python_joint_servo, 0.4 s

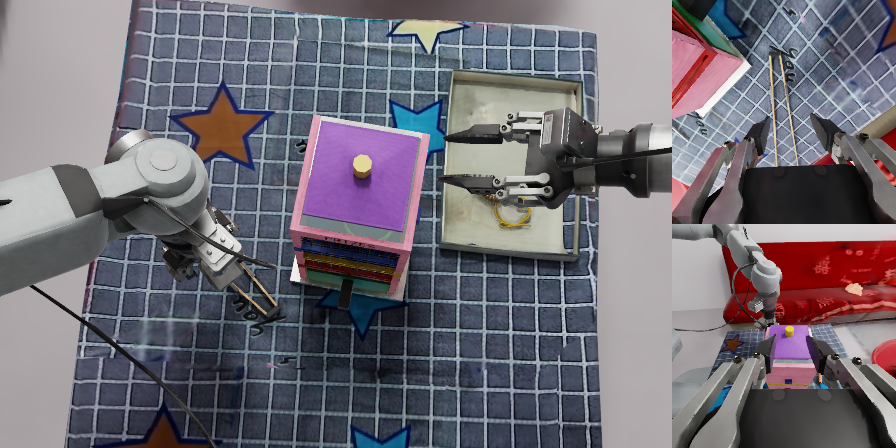R joints -11 15 -19 107 62 -18 -58, 418 -103 408, 12 90 -42, 99 -14 0, 44. L joints -18 -38 74 -109 7 14 71, 372 187 104, 0 0 -100, -71 70 0, 55. Camera 137 3 1155, 27 1 -96, 4 -100 0
right.servo_j([-0.194, 0.263, -0.334, 1.867, 1.075, -0.312, -1.017])
right.gripper.move(0.044)
left.servo_j([-0.318, -0.665, 1.292, -1.908, 0.129, 0.248, 1.231])
left.gripper.move(0.055)

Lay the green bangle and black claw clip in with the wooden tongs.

finish()
